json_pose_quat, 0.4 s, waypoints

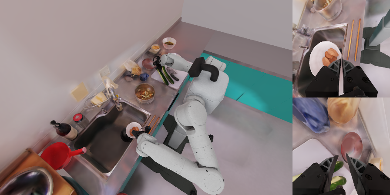R 509 -371 88, 59 -21 -78, 56 -58 58, 30. L 225 319 117, 41 -35 -84, -91 -18 -38, 3. Camera 24 552 993, 31 -48 -82, -84 -54 -1
{"right": {"position": [0.509, -0.371, 0.088], "rotation": [0.232, 0.858, 0.392, 0.236], "gripper": 0.030}, "left": {"position": [0.225, 0.319, 0.117], "rotation": [0.009, -0.713, 0.642, -0.282], "gripper": 0.003}}

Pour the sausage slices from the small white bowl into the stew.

{"right": {"position": [0.509, -0.371, 0.089], "rotation": [0.232, 0.858, 0.393, 0.236], "gripper": 0.031}, "left": {"position": [0.267, 0.265, 0.119], "rotation": [-0.028, -0.683, 0.643, -0.345], "gripper": 0.000}}
